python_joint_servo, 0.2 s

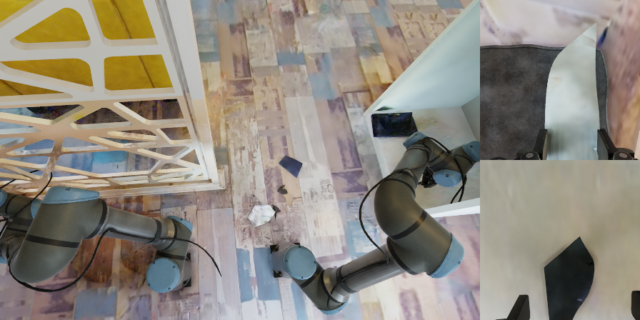R joints -143 -124 -77 -69 92 37, 319 -887 120, 0 0 -100, -100 1 0, 88. L joints -16 -120 -100 -38 98 -31, 273 866 53, -7 26 -96, 96 27 0, 48. Camera 60 3 1210, 34 -7 -94, -9 -100 4
right.servo_j([-2.497, -2.162, -1.351, -1.207, 1.599, 0.651])
right.gripper.move(0.088)
left.servo_j([-0.276, -2.100, -1.750, -0.656, 1.713, -0.538])
left.gripper.move(0.048)

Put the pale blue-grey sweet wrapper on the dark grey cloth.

left.servo_j([-0.268, -2.123, -1.750, -0.632, 1.710, -0.530])
left.gripper.move(0.008)
